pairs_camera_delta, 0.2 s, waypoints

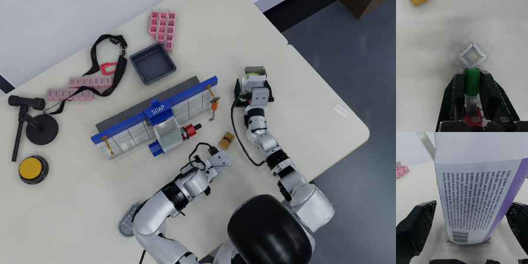R 164 -154 1192, -7 -91 41, 100 -4 9, 78. L 30 126 1123, 25 13 96, 53 81 -24, 15. Camera 1139, 0 -29 -96

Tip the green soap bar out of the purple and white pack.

R: position x=+0 y=+0 z=-1 rotation rx=+0.0 ry=+0.1 rz=-0.1 grip=-12 | L: position x=+0 y=+0 z=+0 rotation rx=-0.7 ry=-0.4 rz=-0.1 grip=-15
